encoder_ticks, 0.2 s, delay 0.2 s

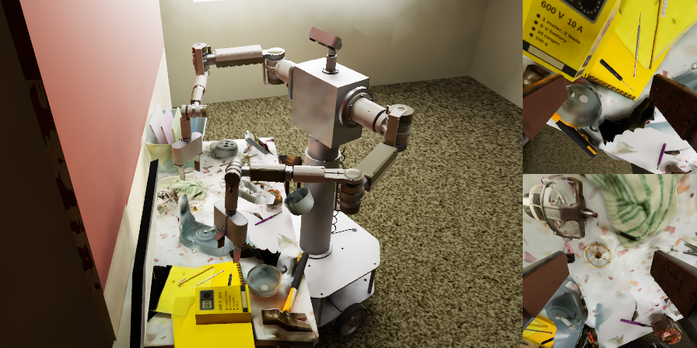R joints -4 64 -83 -94 -88 -53, 545 -241 166, 1 -1 -100, -94 -34 0, 84. L joints 2 71 -60 -85 85 -45, 660 281 177, 10 0 -100, 8 -100 0, 84. Camera 1212 1299 1289, -46 -68 -56, -83 56 0
2007,2772,1104,984,1042,1441,84,2069,2851,1368,1081,3011,1538,84

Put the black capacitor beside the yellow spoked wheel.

2013,2755,1083,992,1041,1452,84,2069,2851,1368,1081,3011,1538,84
